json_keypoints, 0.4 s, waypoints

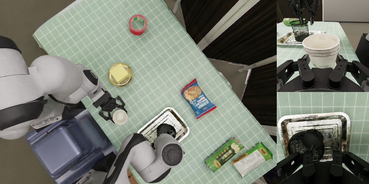R 402 -203 102, 0 -1 -100, -100 -6 0, 40. L 287 -6 59, 14 -93 -34, -99 -15 0, 62. Camera 391 -19 1036, 5 7 -100, 84 -54 0
{"right": {"points": [401.7, -202.8, 221.8, 431.7, -201.7, 101.8, 372.0, -205.3, 101.8]}, "left": {"points": [270.8, 105.9, 100.3, 247.0, -11.6, 59.0, 328.0, 0.5, 59.3]}}

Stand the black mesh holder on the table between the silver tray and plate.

{"right": {"points": [403.5, -203.0, 213.9, 412.8, -203.0, 93.8, 392.9, -204.2, 93.9]}, "left": {"points": [270.9, 106.0, 100.6, 247.2, -11.4, 59.3, 327.7, 0.5, 59.5]}}
